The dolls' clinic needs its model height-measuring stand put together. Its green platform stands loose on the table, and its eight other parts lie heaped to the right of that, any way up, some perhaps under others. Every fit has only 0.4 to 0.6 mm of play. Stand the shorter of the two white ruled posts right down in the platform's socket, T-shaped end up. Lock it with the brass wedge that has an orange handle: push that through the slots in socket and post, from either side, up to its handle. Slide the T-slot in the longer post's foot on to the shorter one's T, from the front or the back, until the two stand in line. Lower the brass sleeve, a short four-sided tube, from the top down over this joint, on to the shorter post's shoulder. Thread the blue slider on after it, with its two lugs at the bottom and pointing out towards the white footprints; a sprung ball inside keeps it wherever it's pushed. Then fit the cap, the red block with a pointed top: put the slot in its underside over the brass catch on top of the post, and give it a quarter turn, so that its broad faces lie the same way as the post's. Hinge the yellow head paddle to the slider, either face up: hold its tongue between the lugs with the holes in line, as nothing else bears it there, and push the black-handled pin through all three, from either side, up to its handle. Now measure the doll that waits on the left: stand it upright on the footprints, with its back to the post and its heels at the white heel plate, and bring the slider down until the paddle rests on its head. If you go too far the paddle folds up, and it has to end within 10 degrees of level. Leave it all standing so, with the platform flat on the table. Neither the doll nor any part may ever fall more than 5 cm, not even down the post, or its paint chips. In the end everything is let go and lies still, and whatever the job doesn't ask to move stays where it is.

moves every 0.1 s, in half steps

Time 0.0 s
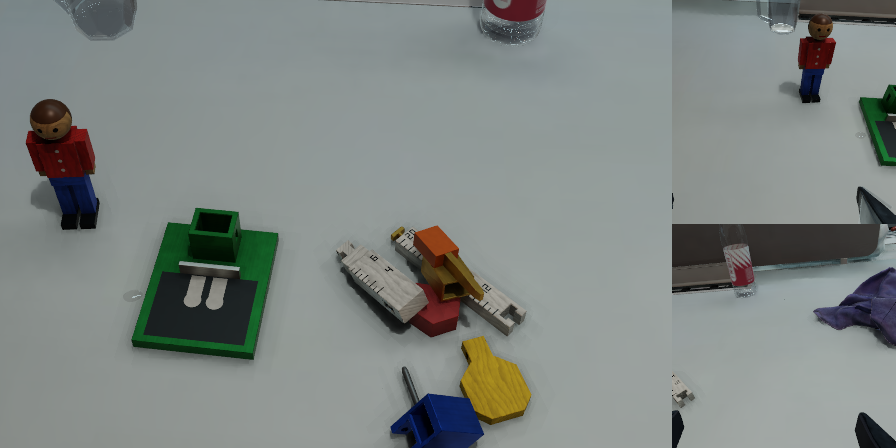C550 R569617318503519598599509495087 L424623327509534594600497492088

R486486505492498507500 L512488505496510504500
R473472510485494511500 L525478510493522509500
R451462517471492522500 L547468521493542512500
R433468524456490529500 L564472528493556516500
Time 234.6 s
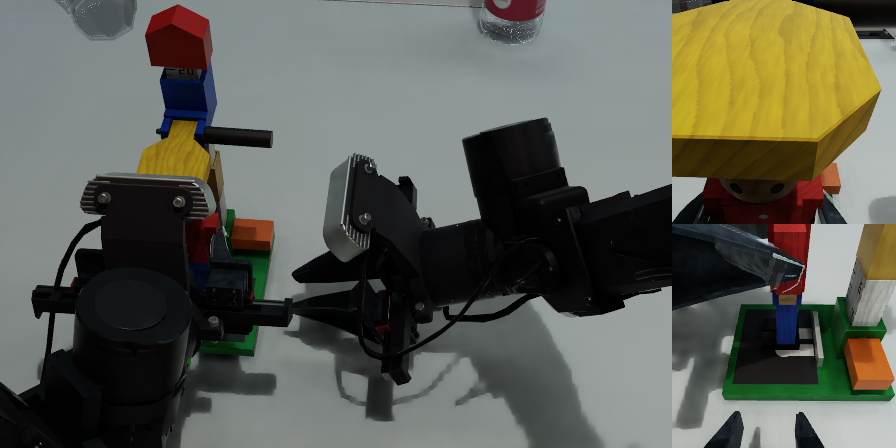C550 R489643353409541510510499599026 L472631360505529596600502494047

L509498507
L508498503
L506498502
L506498500
L506498500
L506498500
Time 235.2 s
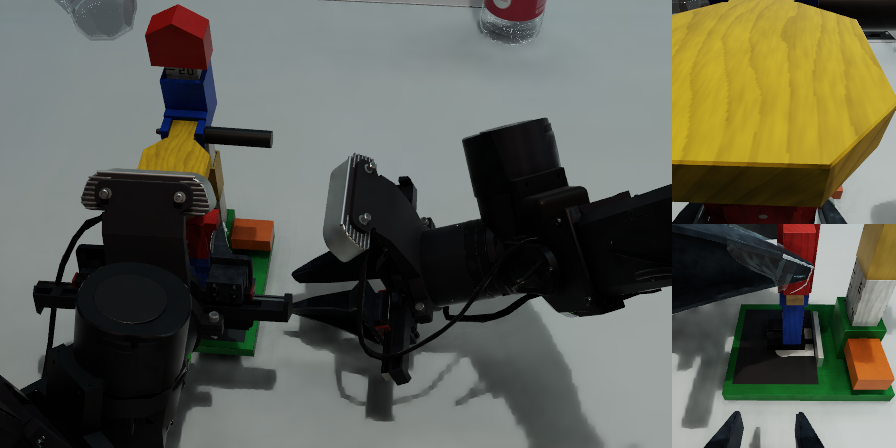C550 R489643353409541510510499599026 L472631361506529596600502494047

L504498500
L504498500
hold
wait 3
L500498500502502500490
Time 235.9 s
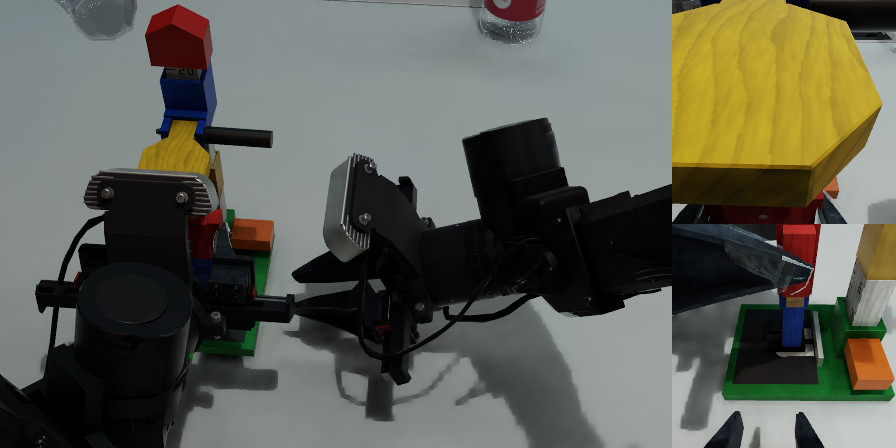C550 R489643353409541510510499599026 L473630361507528596600502493047

L502500500504502498490
L500502502
L498504504
L498504506
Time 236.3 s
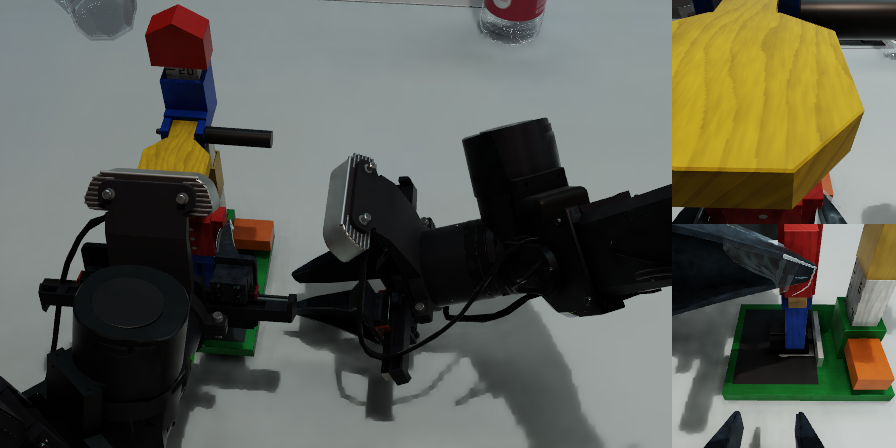C550 R489643353409541510510499599026 L473630361508527596600501492047

L499504508
L499504508
L499504508
L498506504
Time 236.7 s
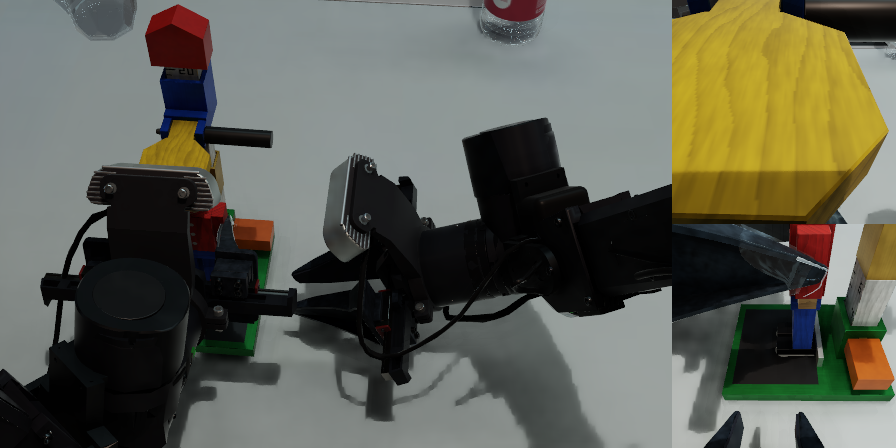C550 R489643353409541510510499599026 L473631362508527596600501492047

L500508502
L500506502
hold
hold
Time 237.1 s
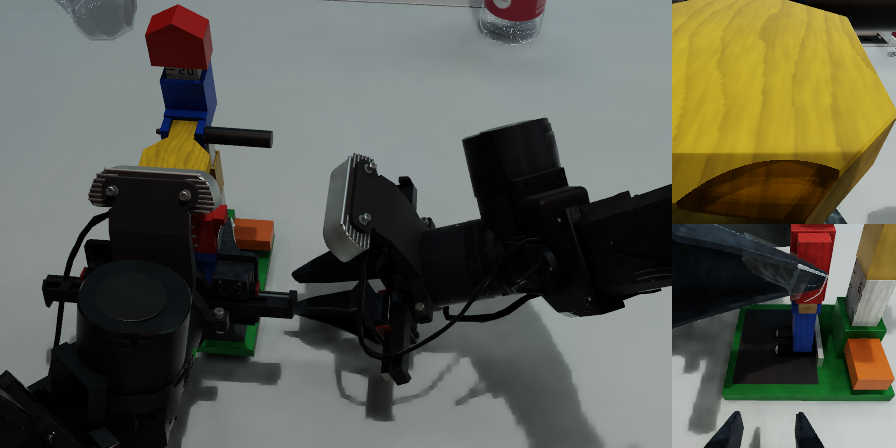C550 R489643353409541510510499599026 L473631362508527596600501492047

hold
L498500502500498500523
L498500500500500500523
L498502500500500500519
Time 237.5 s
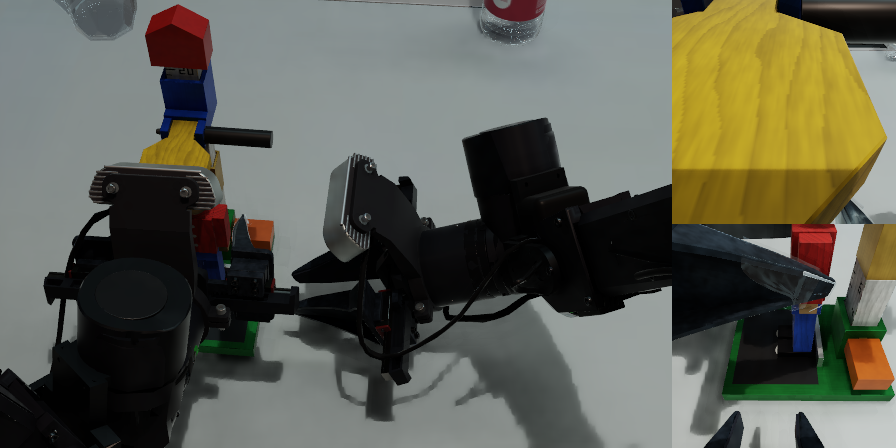C550 R489643353409541510510499599026 L474630363508526596600500492067

L498506498
L498506498
L498506498
L498504498
hold
